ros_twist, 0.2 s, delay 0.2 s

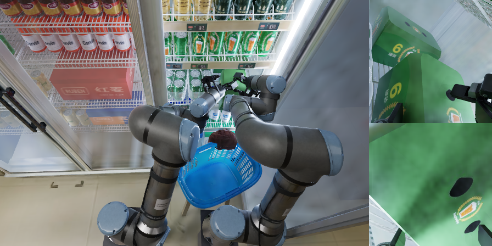R 692 -334 119, 68 23 -70, 24 83 50, 88. L 672 -261 134, 79 -54 -29, -26 -72 65, 88. Camera -135 -36 984, 54 0 -84, 3 -100 2

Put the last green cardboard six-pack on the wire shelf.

right_twist: {linear: {x: 0.005, y: 0.000, z: -0.008}, angular: {x: 0.00, y: 0.00, z: 0.00}}
right_gripper: {position: 0.088}
left_twist: {linear: {x: 0.006, y: 0.001, z: -0.008}, angular: {x: -0.01, y: -0.01, z: 0.01}}
left_gripper: {position: 0.088}
